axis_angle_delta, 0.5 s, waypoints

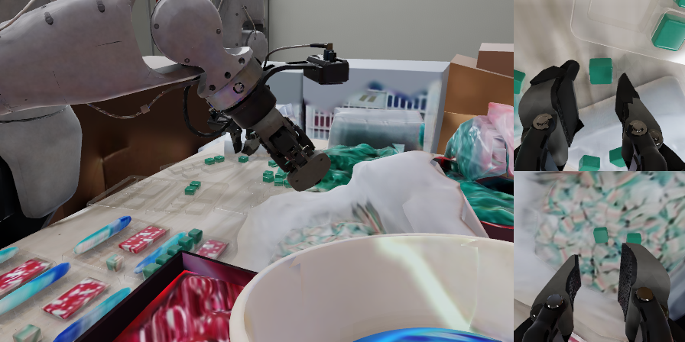R 535 -68 150, 55 32 -77, 50 -87 0, 30. L 290 367 33, 0 0 -100, -97 26 0, 26. Camera 627 -610 352, -28 90 -34, 96 30 -1

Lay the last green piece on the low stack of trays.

right position: 0.0 0.0 0.0; rotation: 0.24 -0.61 -0.75 0.1; gripper: 3.1
left position: -0.3 0.0 -1.4; rotation: 0.00 0.12 0.99 0.9; gripper: 2.6
